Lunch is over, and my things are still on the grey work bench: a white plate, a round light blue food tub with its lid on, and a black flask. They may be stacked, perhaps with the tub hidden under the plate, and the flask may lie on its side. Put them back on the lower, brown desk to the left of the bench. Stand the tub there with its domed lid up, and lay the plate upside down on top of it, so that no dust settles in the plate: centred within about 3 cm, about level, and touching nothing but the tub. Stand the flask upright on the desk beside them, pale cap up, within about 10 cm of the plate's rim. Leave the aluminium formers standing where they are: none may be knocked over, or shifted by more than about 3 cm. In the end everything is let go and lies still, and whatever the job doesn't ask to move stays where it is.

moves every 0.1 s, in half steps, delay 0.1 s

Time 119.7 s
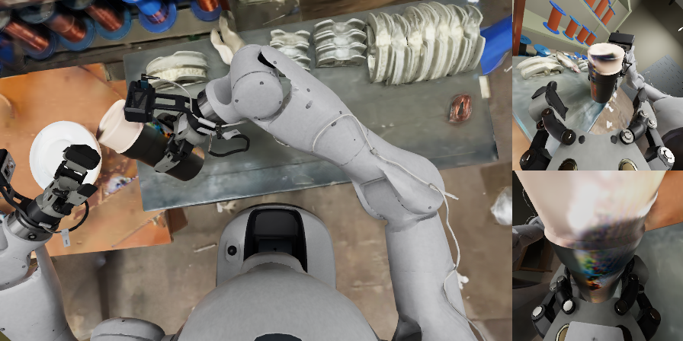C586 R439630259418539458483553583096e554622242 L417617256572499569552434446120e389633137

R488490499 L508496501500504502500
R488490497500498500490 L508496503
R488490497498496500490 L508494505500504504500
R488488495 L510494503
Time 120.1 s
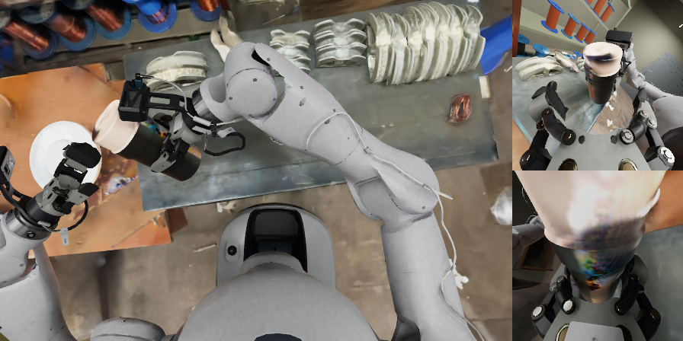C586 R438629259419539457482553583096e552621242 L418616256573500568552435445120e388633138

R486490497e490482503 L510494503500504504500
R492490497e496484504 L508496501
R496492500 L504498502
R498492500
